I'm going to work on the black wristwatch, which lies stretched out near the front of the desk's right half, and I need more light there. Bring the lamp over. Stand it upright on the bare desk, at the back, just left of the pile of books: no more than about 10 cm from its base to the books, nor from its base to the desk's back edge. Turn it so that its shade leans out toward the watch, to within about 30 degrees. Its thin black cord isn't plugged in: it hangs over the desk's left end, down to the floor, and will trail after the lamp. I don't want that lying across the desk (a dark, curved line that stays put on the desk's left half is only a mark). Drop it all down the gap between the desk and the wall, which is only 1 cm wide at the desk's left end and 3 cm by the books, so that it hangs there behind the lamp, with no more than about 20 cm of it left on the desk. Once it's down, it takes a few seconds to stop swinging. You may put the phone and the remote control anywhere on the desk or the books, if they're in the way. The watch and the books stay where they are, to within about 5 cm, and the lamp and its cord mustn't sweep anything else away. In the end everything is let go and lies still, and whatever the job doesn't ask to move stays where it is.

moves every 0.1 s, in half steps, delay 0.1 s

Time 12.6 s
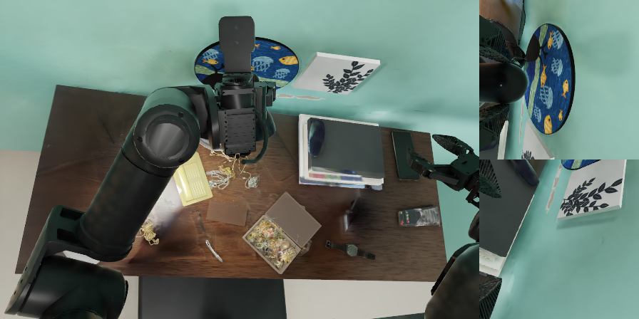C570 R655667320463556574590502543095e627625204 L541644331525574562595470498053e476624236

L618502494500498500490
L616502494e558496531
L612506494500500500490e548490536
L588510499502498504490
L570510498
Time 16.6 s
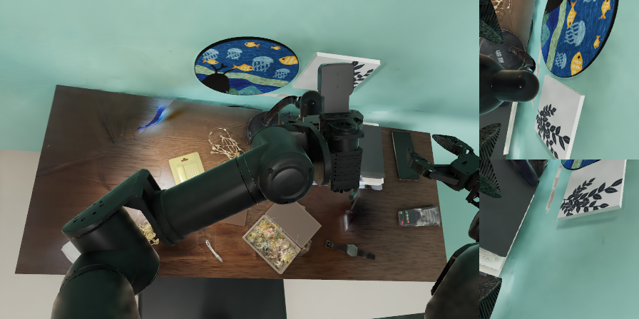C570 R655667320463556574590502543095e627625204 L575646321524574563595470500094e484621248

L422478434502522500500
L420488432500528500500e370464467
L427492450502522500500e388458472
L442492461502516502500
L471496476500508502500
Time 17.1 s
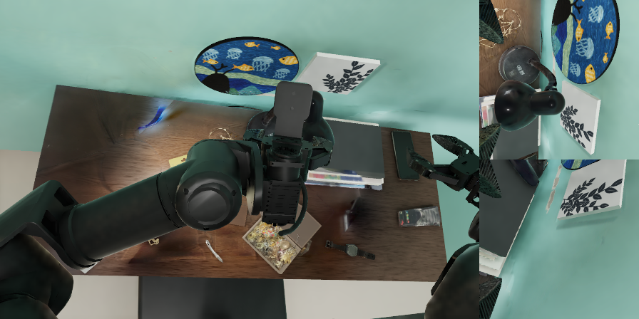C570 R655667320463556574590502543095e627625204 L558642305537573557593469480094e459615241

L492496494
hold
hold
hold
hold
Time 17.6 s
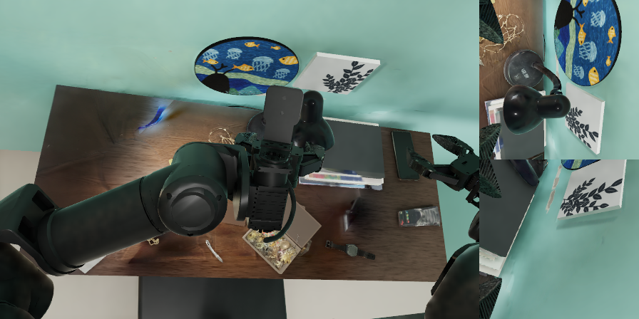C570 R655667320463556574590502543095e627625204 L556642304537574557593470479094e455613239

hold
hold
hold
hold
hold
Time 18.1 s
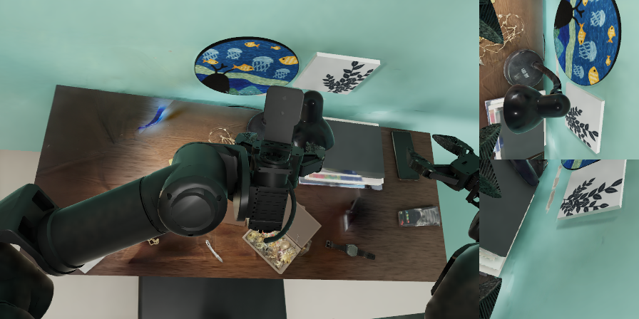C570 R655667320463556574590502543095e627625204 L556642303537574557593470478094e455613239

hold
hold
hold
hold
hold
